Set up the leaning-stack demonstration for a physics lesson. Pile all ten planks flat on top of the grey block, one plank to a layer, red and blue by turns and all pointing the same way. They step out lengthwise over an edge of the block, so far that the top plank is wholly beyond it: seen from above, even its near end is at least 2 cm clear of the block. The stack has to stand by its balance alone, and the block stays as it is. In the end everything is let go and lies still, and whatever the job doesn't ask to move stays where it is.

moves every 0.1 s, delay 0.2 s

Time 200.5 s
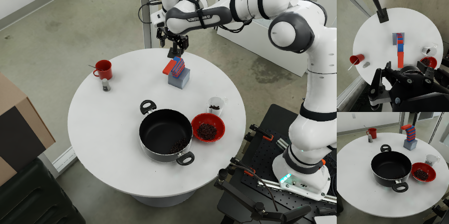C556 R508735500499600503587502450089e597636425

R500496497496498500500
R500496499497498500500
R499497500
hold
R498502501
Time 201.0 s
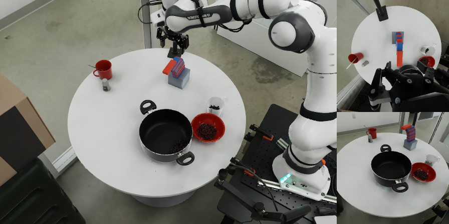C556 R508733499500600500588500452089e597636425

R498503501
R499503501
hold
hold
hold
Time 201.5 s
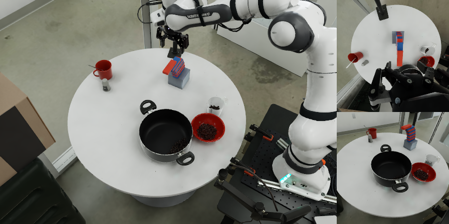C556 R508733499499600499588500453089e597636425

hold
hold
hold
hold
hold
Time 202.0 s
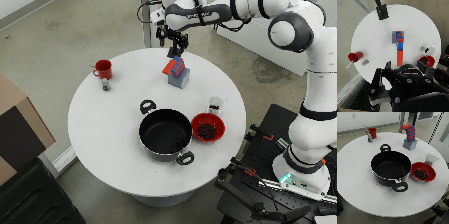C556 R507734499499600499588500453089e597637426

hold
hold
hold
hold
hold
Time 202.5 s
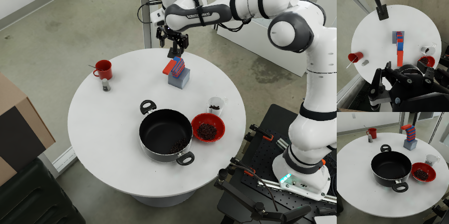C556 R507734499499600499588500453089e597637426

hold
hold
hold
hold
hold
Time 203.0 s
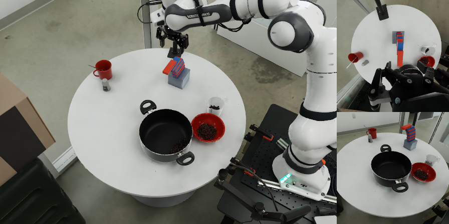C556 R507734499499600499588500453089e597637426

done
